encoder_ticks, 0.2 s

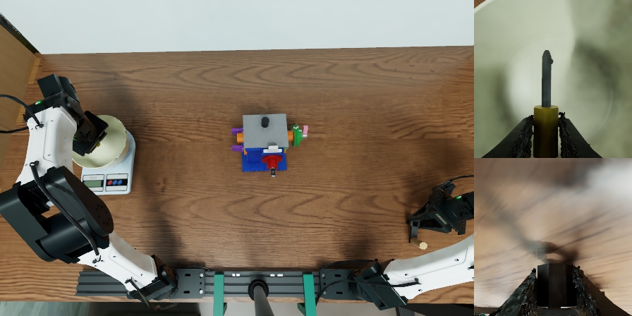R joints -53 118 71 -71 -8 -14, 161 -429 24, -16 46 -87, -69 -68 -24, 24. L joints 26 112 89 -53 -10 -32, 368 464 116, 14 27 -95, 86 -51 -2, 13. Camera 68 33 799, 34 4 -94, 0 -100 -4
1450,3387,2855,1239,1957,1890,24,2341,3318,3065,1441,1938,1688,13

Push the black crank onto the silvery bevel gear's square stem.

1450,3387,2855,1239,1957,1890,0,2343,3311,3077,1439,1939,1685,0
